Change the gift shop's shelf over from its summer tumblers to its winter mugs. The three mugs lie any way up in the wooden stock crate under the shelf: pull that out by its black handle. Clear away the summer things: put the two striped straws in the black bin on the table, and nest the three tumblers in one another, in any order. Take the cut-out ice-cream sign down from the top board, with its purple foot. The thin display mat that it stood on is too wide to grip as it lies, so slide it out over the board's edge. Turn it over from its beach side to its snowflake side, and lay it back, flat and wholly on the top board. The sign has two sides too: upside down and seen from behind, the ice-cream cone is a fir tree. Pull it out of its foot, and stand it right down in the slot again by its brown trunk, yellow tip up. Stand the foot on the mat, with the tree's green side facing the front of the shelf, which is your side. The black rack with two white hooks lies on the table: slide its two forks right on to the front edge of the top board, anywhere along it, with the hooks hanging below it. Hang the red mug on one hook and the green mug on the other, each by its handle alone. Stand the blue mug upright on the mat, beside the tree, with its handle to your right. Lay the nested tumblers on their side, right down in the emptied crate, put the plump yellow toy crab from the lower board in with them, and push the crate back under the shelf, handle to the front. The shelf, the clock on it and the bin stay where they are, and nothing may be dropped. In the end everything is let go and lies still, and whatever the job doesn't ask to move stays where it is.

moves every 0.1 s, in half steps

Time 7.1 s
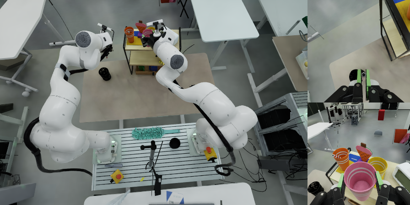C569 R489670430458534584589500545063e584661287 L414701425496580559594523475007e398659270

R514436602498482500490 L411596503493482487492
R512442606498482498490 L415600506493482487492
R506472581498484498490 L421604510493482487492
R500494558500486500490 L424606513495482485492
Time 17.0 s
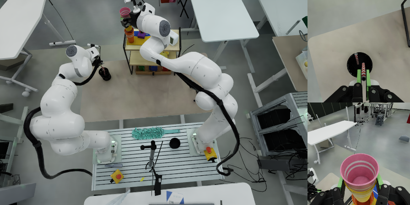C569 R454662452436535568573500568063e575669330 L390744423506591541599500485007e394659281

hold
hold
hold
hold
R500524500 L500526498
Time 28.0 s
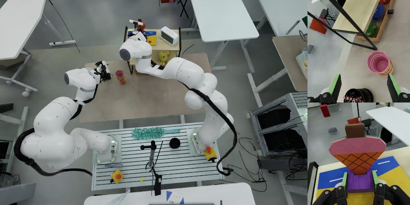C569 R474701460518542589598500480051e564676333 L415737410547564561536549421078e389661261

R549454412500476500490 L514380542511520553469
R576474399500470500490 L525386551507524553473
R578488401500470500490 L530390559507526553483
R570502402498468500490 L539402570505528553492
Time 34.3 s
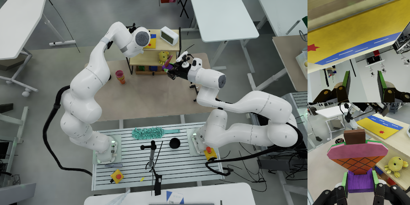C569 R518698387428542555560500580051e659685289 L474691454487559580407465510049e410666307

L492432441543518556480
L495440427541518558480
L493472409538520562484
L492494399536520564493
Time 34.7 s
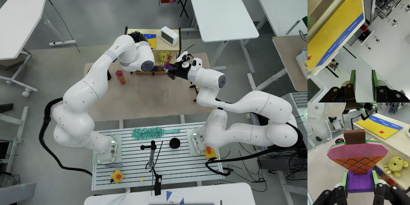C569 R518698387428542555560500580051e659685289 L474683438481526595434425508029e406661290

L494542397530522567500
L494566401527522569500
L493594423520524564500
L496606437516526562500
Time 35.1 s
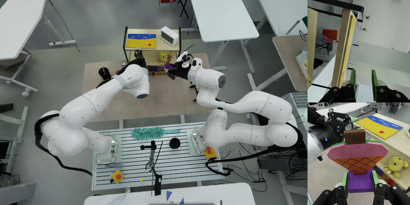C569 R518698387428542555560500580051e659685289 L474699419492503600480402501029e402659275

L495582471507522547500
L498554496505518533500
L499510508503510514500
L499500506
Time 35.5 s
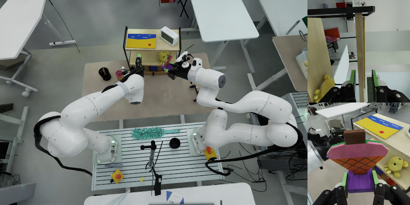C569 R518698387428542555560500580051e659685289 L473710417502500600500400500029e402659274

L500492500
L502492500
L500492500
L500492500
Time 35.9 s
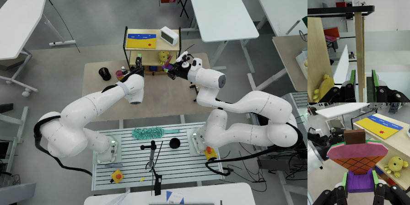C569 R518698387428542555560500580051e659685289 L473709417502499600500400499029e402659274

L500494500
hold
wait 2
L494478518497492492500
L489456533494486481500
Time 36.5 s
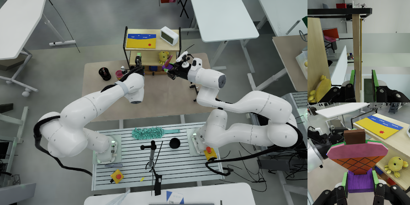C569 R518698387428542555560500580051e659685289 L472706419499500600495400500029e402659275

L487430567487478465520
L487422589482474454520
L493430612475470445517
L499444616472470439508
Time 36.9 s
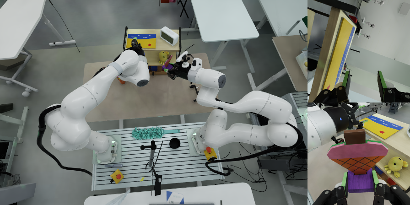C569 R518698387428542555560500580051e659685289 L469691437482517597458409508050e405661287

L505474613468470439500
L508488607468470439500
L513510592466472438500
L516520584466474440500
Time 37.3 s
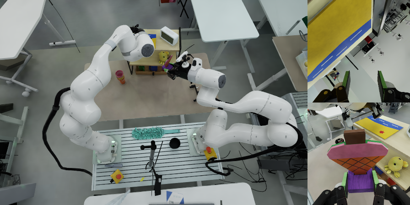C569 R518698387428542555560500580051e659685289 L470691458477548585420441512050e411667309

L515530568463478442500
L516534560461478442500
L514538546461478444500
L516538538459478446500
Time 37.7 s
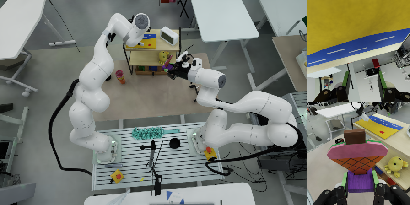C569 R518698387428542555560500580051e659685289 L472698468488573567403477508050e416678326

L514530521468484459500
L507518513477488470500
L504516502489494485500
L502522498
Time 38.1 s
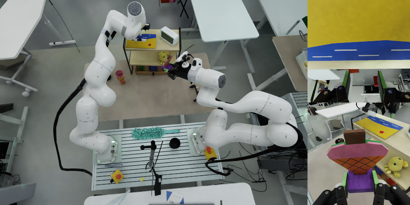C569 R518698387428542555560500580051e659685289 L474704471500585553400500501050e419690337

L502530500
L500532500
L498520500
L498512500
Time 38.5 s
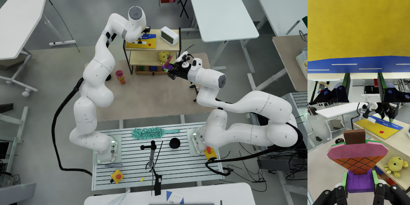C569 R518698387428542555560500580051e659685289 L474709471500585553400500501050e417687335

L498506500
L500510500
L500508500
L500508500
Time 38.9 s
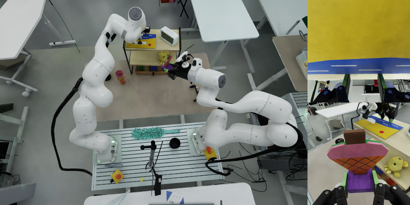C569 R518698387428542555560500580051e659685289 L474709471500584554400500501050e417686334

L500508500
L500508500
L500508500
L500508500
L500506500
L500506500
L500506500
L500506500
L500506500
L500506500
L500506500
L502502496
L503500492500504500500
L502500482
L501500474
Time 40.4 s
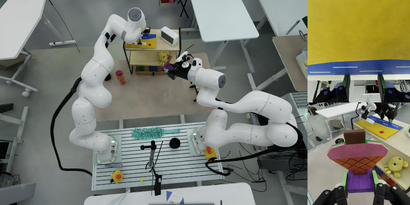C569 R518698387428542555560500580051e659685289 L474709469501584554400500502050e415684332

L499500470
L499500472
L499500474
L499500474
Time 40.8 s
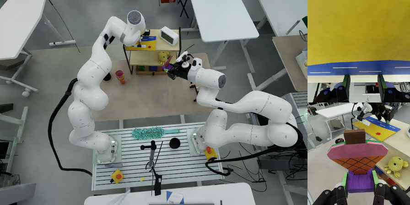C569 R518698387428542555560500580051e659685289 L474709465501584554400500502050e413679328

L499500472
L499500472
L499500472
L499500474
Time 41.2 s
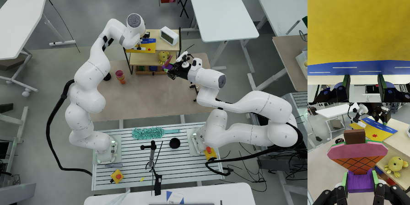C569 R518698387428542555560500580051e659685289 L474709459501584554400500502050e411674322

L500500484
L499500492
hold
hold
L502472502502500502500
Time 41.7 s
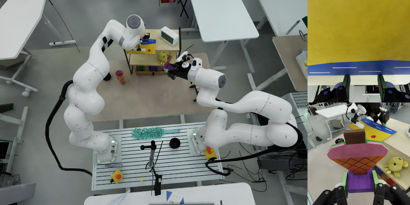C569 R518698387428542555560500580051e659685289 L474709457501584554400500502050e411673320

L501444506503502506500
L498418496521512528500
L496418483538522546500
L500426458545524555500
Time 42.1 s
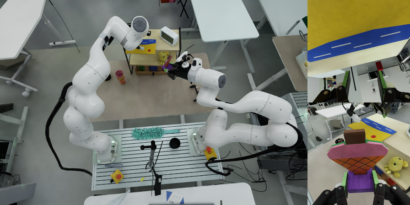C569 R518698387428542555560500580051e659685289 L474695455490573568404475512050e411670314

L493428447543524554500
L492432435541524556480
L493444425539524558480
L493474407538524560483
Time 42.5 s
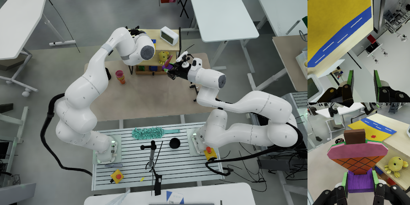C569 R518698387428542555560500580051e659685289 L474682441479544587427434516033e408662295

L494494399538526562493
L496544399534530564500
L495568407532530563500
L497600429528532561500
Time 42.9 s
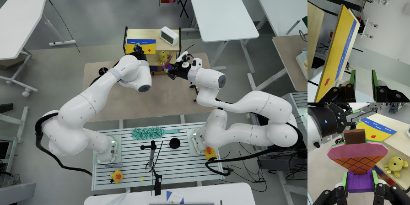C569 R518698387428542555560500580051e659685289 L473693421486514598469405509029e403660275

L497608445526532559500
L498582478520526544500
L500550500515520532500
L503510510509510515500
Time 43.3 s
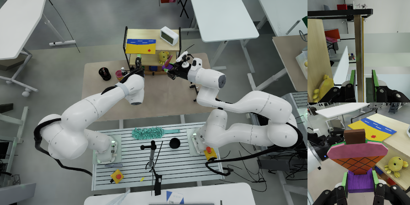C569 R518698387428542555560500580051e659685289 L473710416501500600500400500029e403660271

L503502506
L504488500
L504488500
L502492500
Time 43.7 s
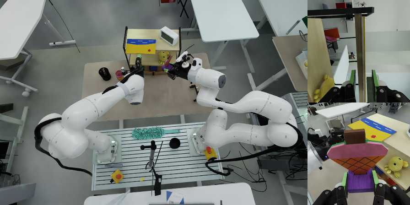C569 R518698387428542555560500580051e659685289 L473710417502499600500400499029e403660272

L502494500
hold
hold
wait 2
L500500516
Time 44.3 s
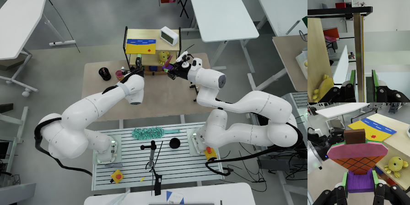C569 R518698387428542555560500580051e659685289 L473709417502499600500400499029e403660273

L501500530
L502502540
L502502538
L503500528
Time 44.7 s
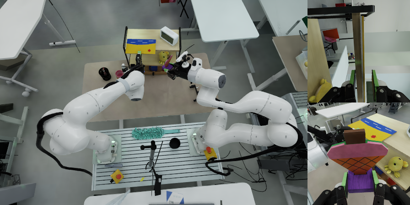C569 R518698387428542555560500580051e659685289 L473709424501499600500400499029e404660278

L502500522
L503502514498502500470
L501500506498502500470
L502500500500500500474
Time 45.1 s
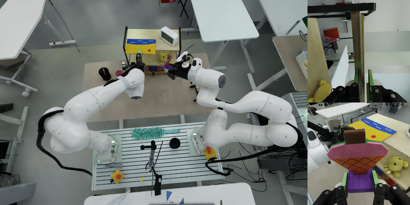C569 R518698387428542555560500580051e659685289 L473709426502500600500400500012e404660280

L500500500500500500483
L500502500500500500492
L500502500500500500494
L500502500500500500494
L500502500500500500494
L501482494
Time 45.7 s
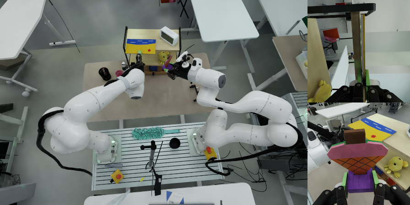C569 R518698387428542555560500580051e659685289 L473709426502500600500400500006e404660280

L501464488
L502424502500500482494
L502404522499500466494
L504396543500500462494
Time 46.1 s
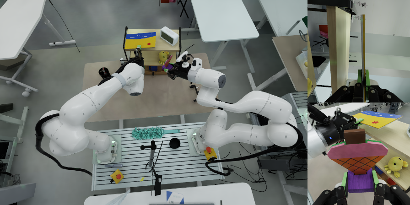C569 R518698387428542555560500580051e659685289 L473693427501499600483401499006e403659277

L506402543498500462494
L509426531499500470494
L504448522500502480494
L501482510499500452494
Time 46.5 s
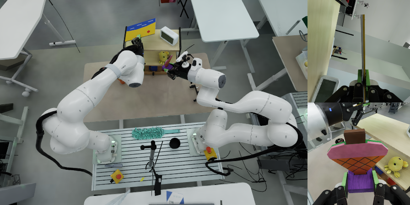C569 R518698387428542555560500580051e659685289 L474680433502499600465406500006e403660280

L502494504498500419494
L502500500499500405494
L500498500500500401494
L500498500500500401494
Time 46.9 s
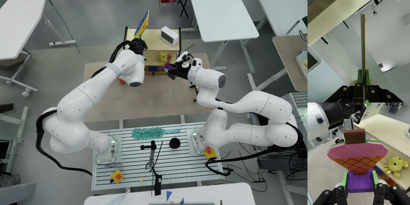C569 R518698387428542555560500580051e659685289 L475680433502500600410457502006e403660281

L500498500500500401494
L500498500500500400494
L500498502500500400494
L500496502500500401494
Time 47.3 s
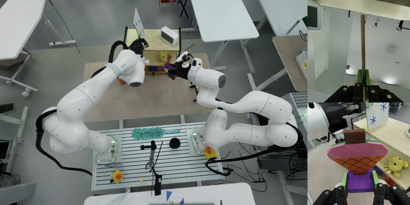C569 R518698387428542555560500580051e659685289 L474680433502500600405530502006e402659281

L500496502500500401494
L500498500500500401494
L502498500500500401494
L502498500500500401494
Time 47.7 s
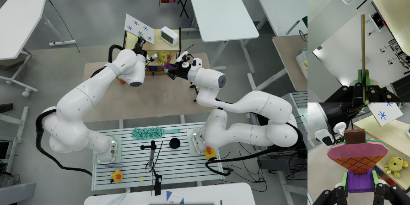C569 R518698387428542555560500580051e659685289 L475680433502500600451587501006e402659282

L500498502500500401494
L500498502499500424494
L500498502499500446494
L502518520490500475494
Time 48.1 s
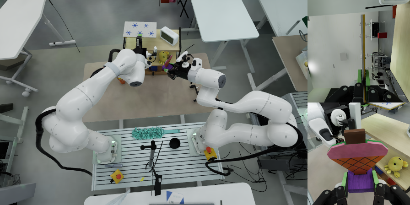C569 R518698387428542555560500580051e659685289 L475680433502501600499600499006e402660283

L502538538480500494494
L503570573466500501494
L503584589458500502494
L504576565468500501494
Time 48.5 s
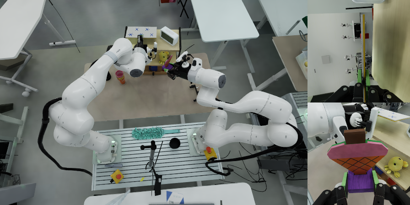C569 R518698387428542555560500580051e659685289 L475696447502525597500597475006e405661294

L505552531486500501494
L506522497
L500514496
L496504502
